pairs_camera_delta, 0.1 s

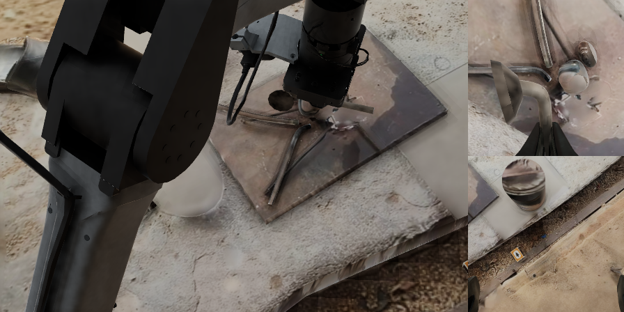R 353 -71 339, 20 4 98, 97 10 -21, 98. L 101 -71 716, 3 43 90, 35 -85 40, 7. Camera 701, -13 -47 -87

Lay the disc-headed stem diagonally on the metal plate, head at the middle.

R: position x=+0 y=+0 z=+0 | L: position x=+61 y=-27 z=+8 rotation rx=+3.9 ry=-2.3 rz=-2.2 grip=-7
